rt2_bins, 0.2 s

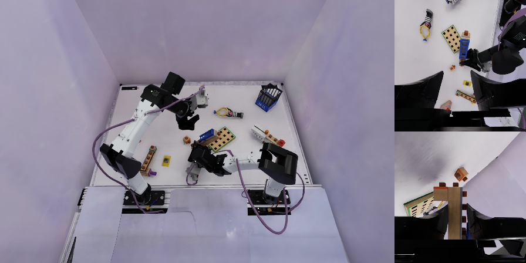R 254 38 88, 69 43 -59, 7 77 64, 43. L 273 61 285, 9 -66 -75, -99 -12 -1, 70. Camera -178 27 953, 51 1 -86, 0 -100 -2

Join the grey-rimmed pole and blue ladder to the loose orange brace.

0 128 129 128 126 127 130 255 128 119 123 127 128 124 37
